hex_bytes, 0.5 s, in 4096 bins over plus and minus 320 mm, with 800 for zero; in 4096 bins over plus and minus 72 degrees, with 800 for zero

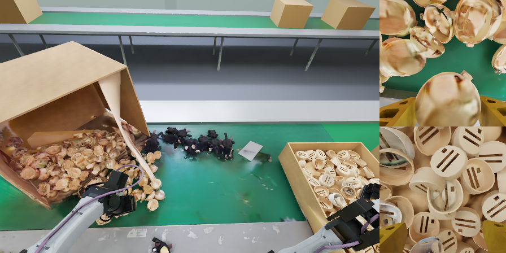R 744 695 272, 27 96 11, 73 -12 -68, 70. L -251 800 286, 3 98 21, 96 -9 25, 51. Camera 907, 2 72 70, 100 -3 0

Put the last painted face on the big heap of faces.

80080080080080080042D9E476E9798458365C0C4A
